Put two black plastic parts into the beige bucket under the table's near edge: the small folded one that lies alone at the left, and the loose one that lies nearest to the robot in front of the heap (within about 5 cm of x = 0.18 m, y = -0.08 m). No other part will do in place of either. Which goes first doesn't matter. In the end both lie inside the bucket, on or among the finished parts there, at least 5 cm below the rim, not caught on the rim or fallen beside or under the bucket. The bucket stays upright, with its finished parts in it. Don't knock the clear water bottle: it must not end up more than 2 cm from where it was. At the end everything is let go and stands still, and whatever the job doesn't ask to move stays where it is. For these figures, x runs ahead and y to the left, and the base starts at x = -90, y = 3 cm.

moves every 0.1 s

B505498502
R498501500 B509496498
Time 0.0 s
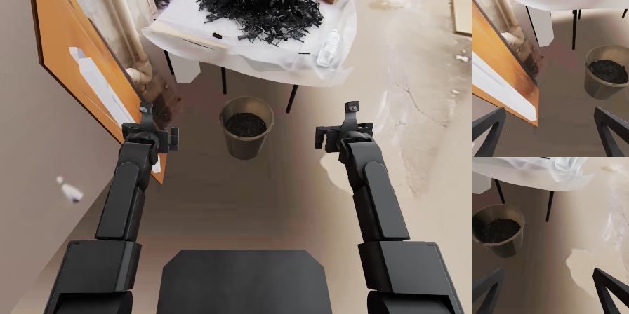C561 R573629350508554584599487499099e578606233 L437630351493553585599516499099e429606234

R498501500 B514494496
R498501500 B517493495
R498501499 B519492494
B519492494
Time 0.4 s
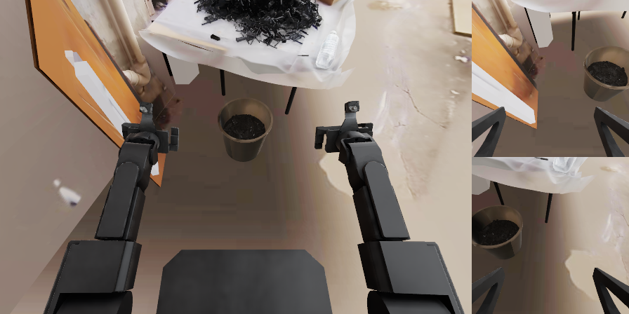C561 R573629350508554584599487499099e578606232 L437630351493553585599516499099e429606233

B519492494
B519492494
B519492494
B519492494
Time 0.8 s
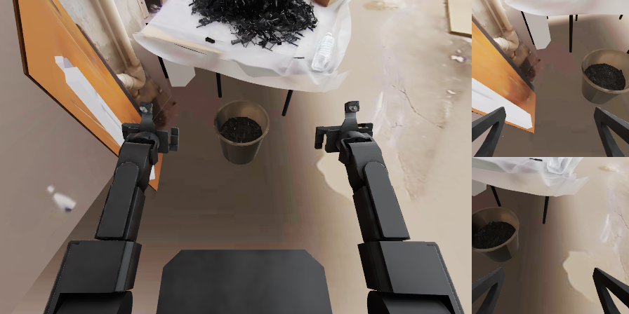C561 R573629350508554584599487499099e578606232 L437630351493553585599516499099e429606233

B519492494
B519492494
B519492494
B519492494
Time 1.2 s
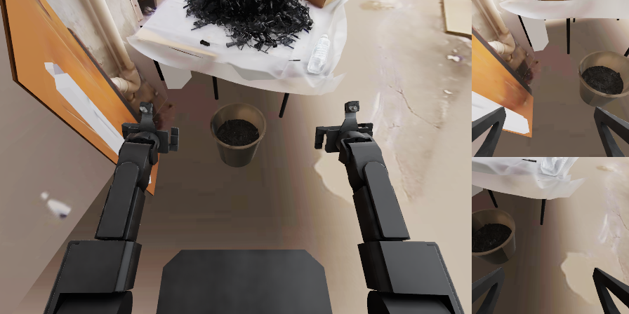C561 R573629350508554584599487499099e578606232 L437630351493553585599516499099e429606233

B519492494
B519492494
B519492494
B520492494
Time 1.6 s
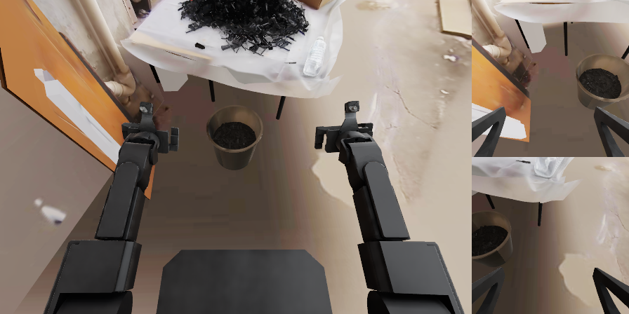C561 R573629350508554584599487499099e578606232 L437630351493553585599516499099e429606233

B520492494
B520491494
B519491494
B519491494
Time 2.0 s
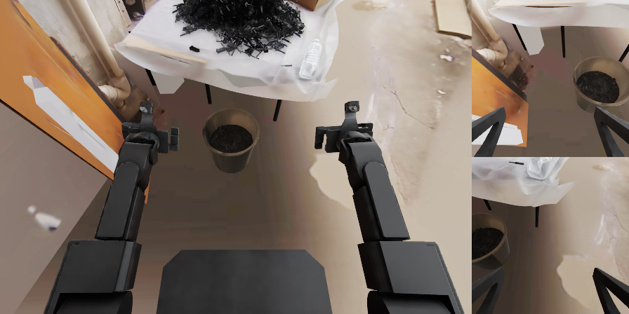C561 R573629350508554584599487499099e578606232 L437630351493553585599516499099e429606233

B519492494
B519492494
B519492494
B519492494
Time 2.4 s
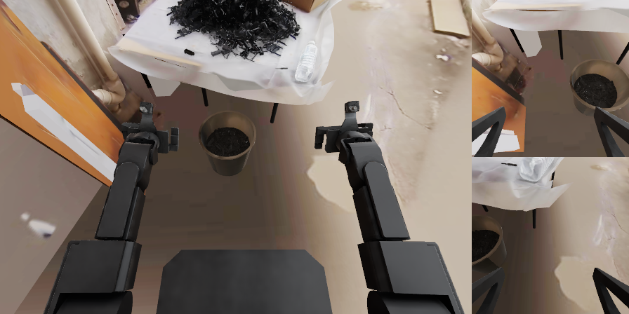C561 R573629350508554584599487499099e578606232 L437630351493553585599516499099e429606233

B519492494
B519492494
B519492494
B519492494
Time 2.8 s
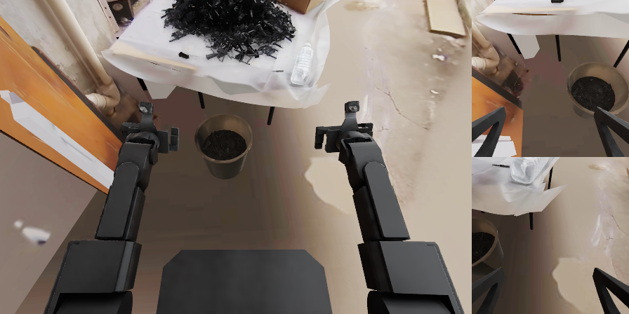C561 R573629350508554584599487499099e578606232 L437630351493553585599516499099e429606233

B519492494
B519492494
B519492494
B520492494
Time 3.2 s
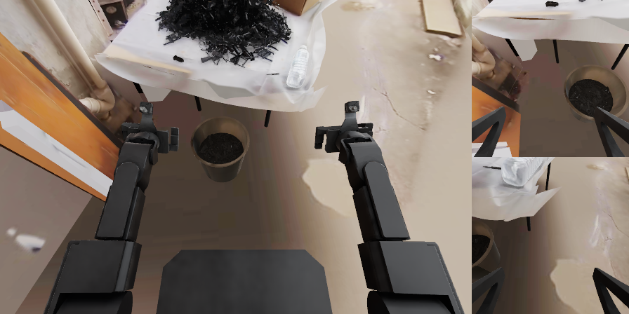C561 R573629350508554584599487499099e578606232 L437630351493553585599516499099e429606233

B520492494
B520492494
B519492494
B519492494
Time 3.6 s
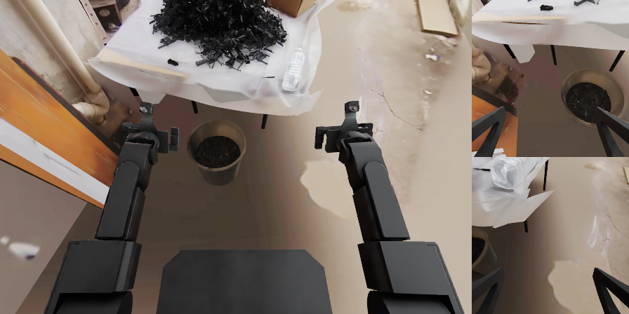C561 R573629350508554584599487499099e578606232 L437630351493553585599516499099e429606233

B519492494
B519492494
B519492494
B519492494
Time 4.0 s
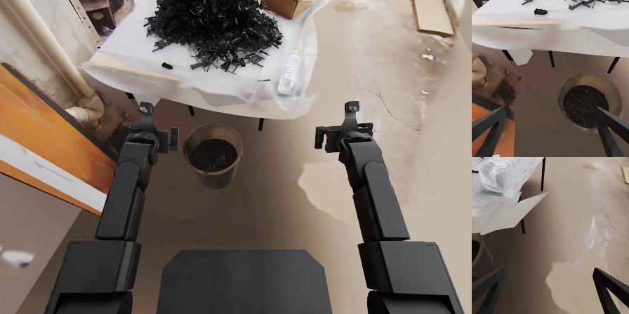C561 R573629350508554584599487499099e578606232 L437630351493553585599516499099e429606233

B519492494
B519492494
B519492494
B519492494
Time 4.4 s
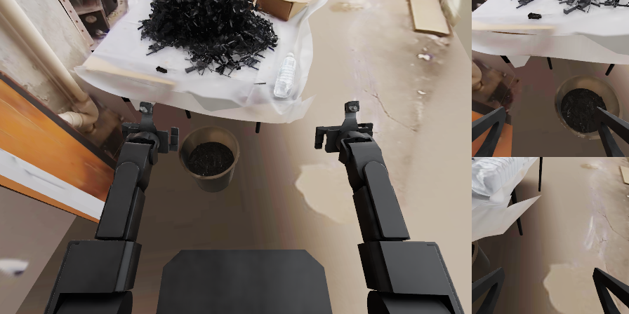C561 R573629350508554584599487499099e578606232 L437630351493553585599516499099e429606233

B520492494
B520492494
B520492494
B519492494
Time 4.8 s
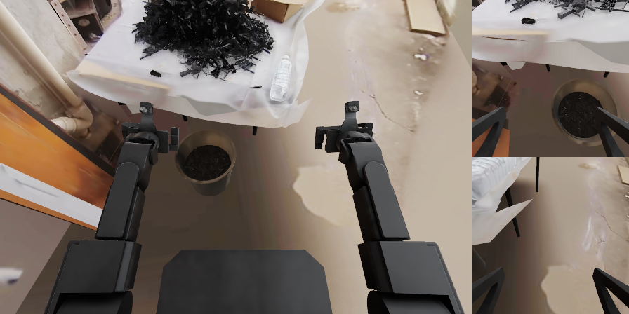C561 R573629350508554584599487499099e578606232 L437630351493553585599516499099e429606233

B519492494
B519492494
B519492494
B519492494
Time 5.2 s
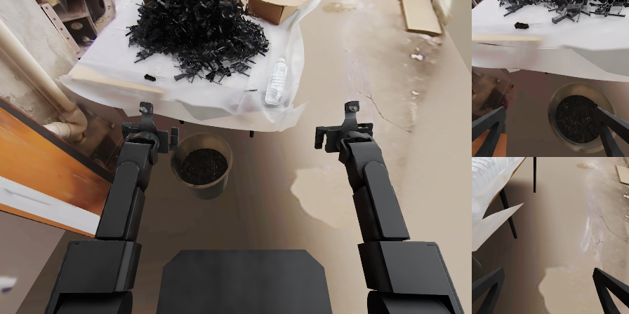C561 R573629350508554584599487499099e578606232 L437630351493553585599516499099e429606233

B519492494
B519492494
B519492494
B519492494
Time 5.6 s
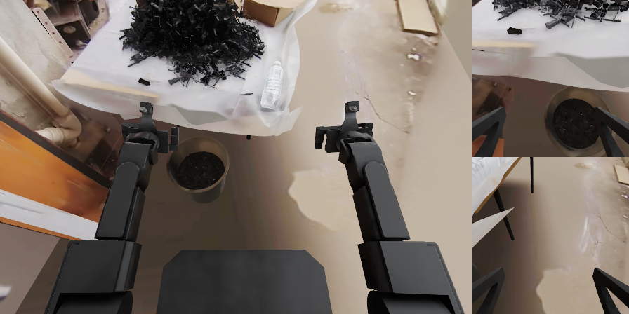C561 R573629350508554584599487499099e578606232 L437630351493553585599516499099e429606233

B520492494
B520492494
B520492494
B519492494
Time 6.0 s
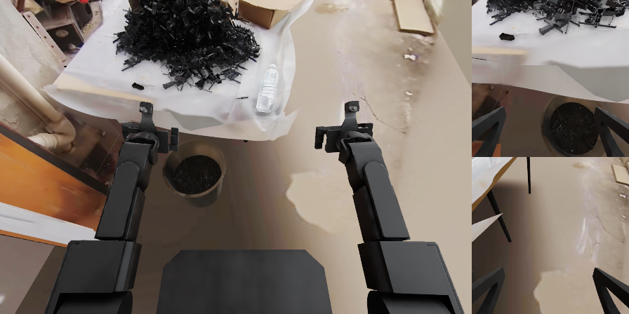C561 R573629350508554584599487499099e578606232 L437630351493553585599516499099e429606233

B519492494
B519492494
B519492494
B519492494
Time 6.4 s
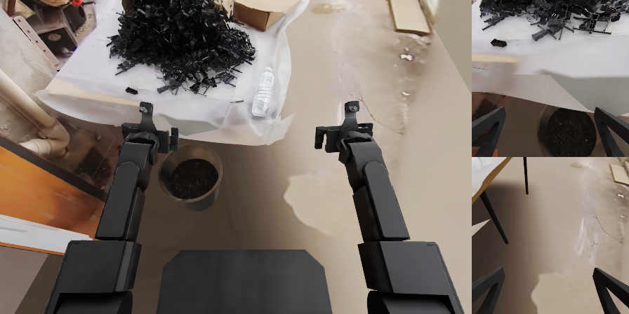C561 R573629350508554584599487499099e578606232 L437630351493553585599516499099e429606233

B519492494
B519492494
B520492494
B520492494
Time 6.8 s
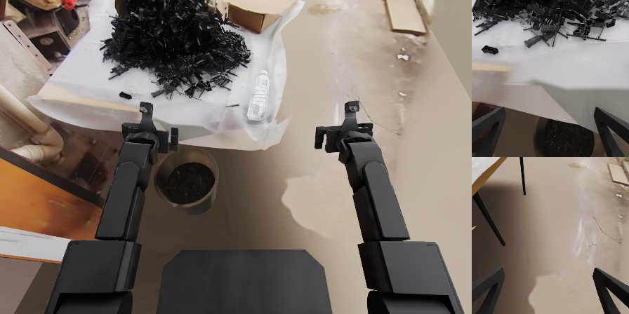C561 R573629350508554584599487499099e578606232 L437630351493553585599516499099e429606233

B520492494
B520492494
B519492494
B519492494
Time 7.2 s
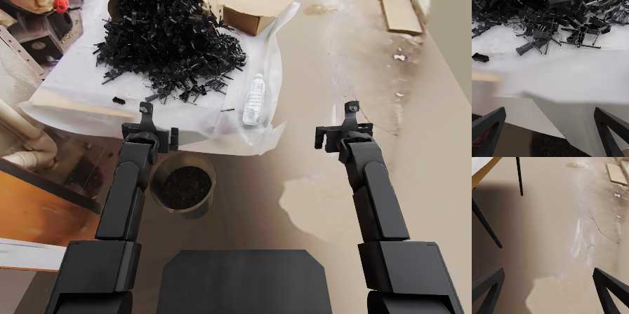C561 R573629350508554584599487499099e578606232 L437630351493553585599516499099e429606233

B519492494
B519492494
B519492494
B519492494
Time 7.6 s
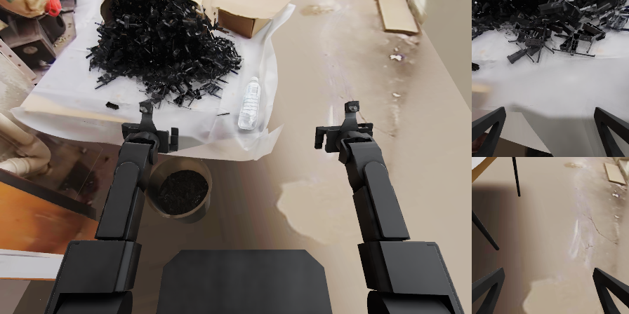C561 R573629350508554584599487499099e578606232 L437630351493553585599516499099e429606233

B519492494
B519492494
B520492494
B520492494
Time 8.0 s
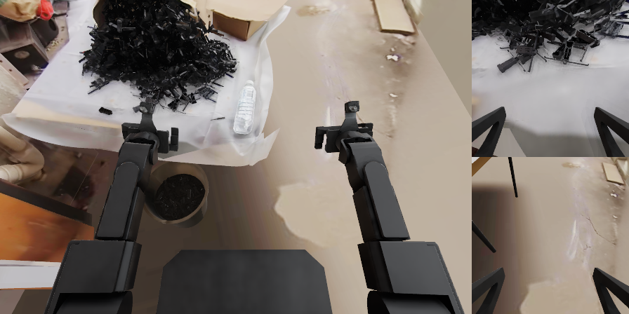C561 R573629350508554584599487499099e578606232 L437630351493553585599516499099e429606233

B520492494
B515494496
B510496497
B506497499
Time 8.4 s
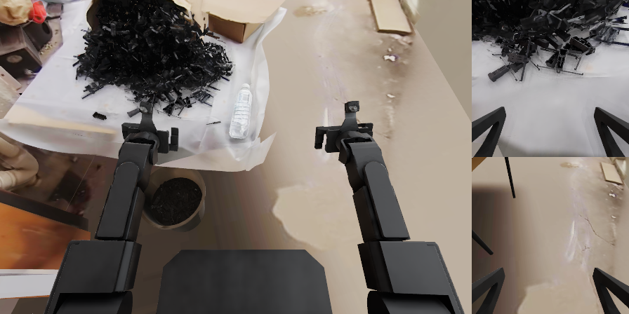C561 R573629350508554584599487499099e578606232 L437630351493553585599516499099e429606233

hold
hold
hold
hold
L500499502498497497462
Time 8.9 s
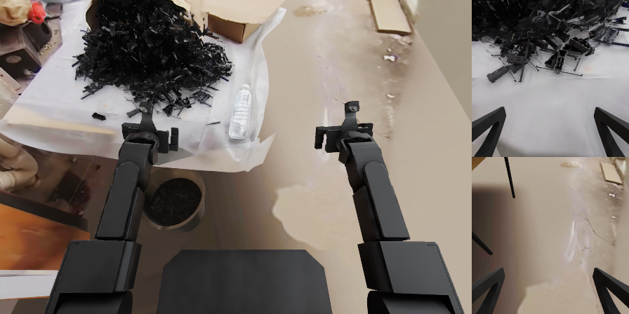C561 R573629350508554584599487499099e578606232 L437630351492554584599516499092e430606234

L500498505496494494462
L502495509495490490476
L503490515495488488500
L503488518496488487500
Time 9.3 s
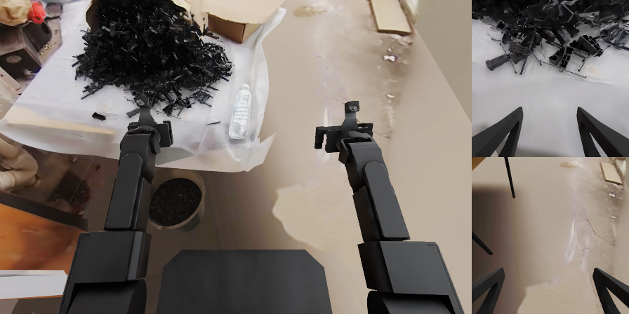C561 R573629350508554584599487499099e578606232 L437629352488562577599504512060e435607238

L502491516495487488500
L501496513493487488500
L503497514493488487500
L502496514494488488500
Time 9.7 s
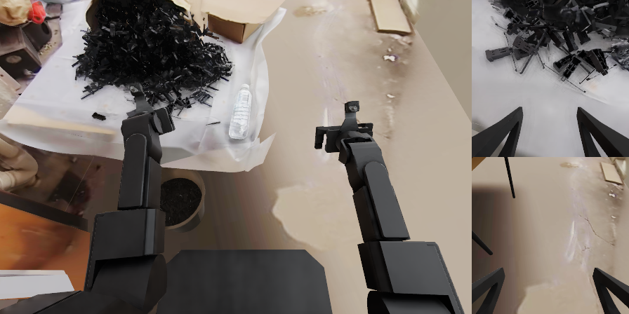C561 R573629350508554584599487499099e578606232 L437628357486572568595491530060e443606247

L502496514494487488500
L503497513493487487500
L503497514493488487500e507491529
L502496515493488488500e502489530
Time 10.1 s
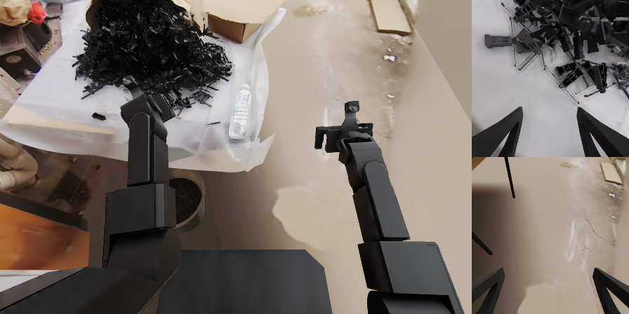C561 R573629350508554584599487499099e578606232 L437627360487581557584478549060e448603257

L502497514493489489500
L502497514493489489500
L503498514493488488500
L505499513493488488500
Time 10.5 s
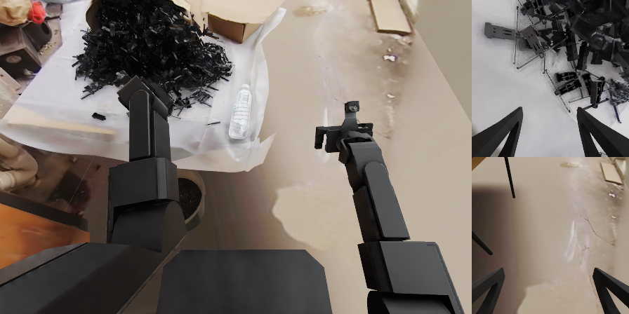C561 R573629350508554584599487499099e578606232 L437626364492588547571472565060e450599268

L504499513492489488500e498483529
L503500512492488488500e495482529
L500499513492489489500
L498499509495494494500
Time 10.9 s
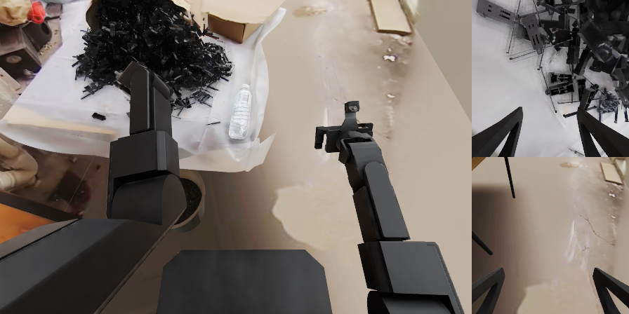C561 R573629350508554584599487499099e578606232 L438625368499593537555470578060e450593278

L499499509496494494500
L499503506494492492500
L500500508495492492500
L500496510496492492500e491483519
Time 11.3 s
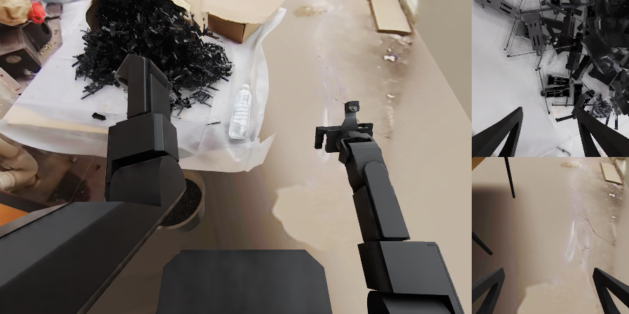C561 R573629350508554584599487499099e578606232 L439626370505595531543469585060e450588284

L500499509495491491500e489482519
L494500507494493495500
L497498506497497496500
L500498504
